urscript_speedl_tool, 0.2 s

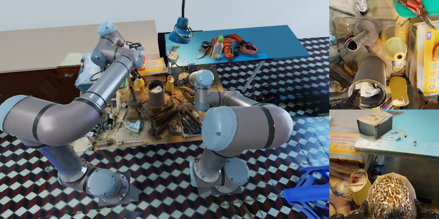R 130 840 705, -18 78 60, 96 0 29, 73. L -145 745 693, 40 92 2, -1 -2 100, 87. Camera 1006, -1 86 50, 100 1 0

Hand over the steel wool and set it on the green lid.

speedl(in_tool([0.015, -0.042, -0.024, 0.18, 0.02, -0.22]), a=5) # right
rq_move(105) # right
speedl(in_tool([-0.022, -0.006, 0.010, 0.06, 0.02, 0.13]), a=5) # left
rq_move(0) # left
